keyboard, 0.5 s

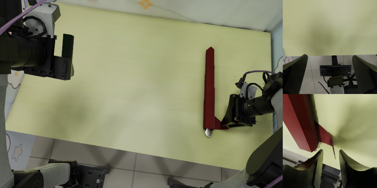R 316 765 137, -35 94 4, 93 35 -14, 31. L -224 493 232, 10 88 46, 98 -1 -20, 87. Camera 802, 0 95 31, 100 0 0

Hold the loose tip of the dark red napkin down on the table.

R> a5 f6 w1 j3 x1
